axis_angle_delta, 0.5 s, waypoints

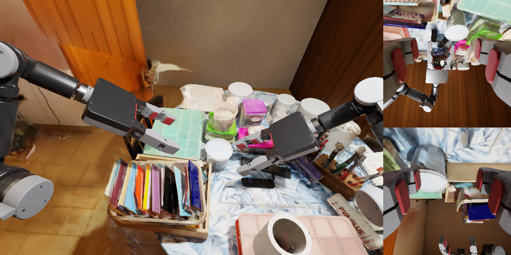R 493 -194 129, 8 70 -71, -99 13 2, 106. L 486 54 283, 11 -74 -67, 99 12 3, 106. Base. Camera 77 -4 729, 70 -1 -71, -1 -100 -1

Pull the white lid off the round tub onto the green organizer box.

right position: 0.0 0.0 0.0; gripper: 10.5
left position: 0.0 0.0 0.0
base: 1.7 1.8 -2.0
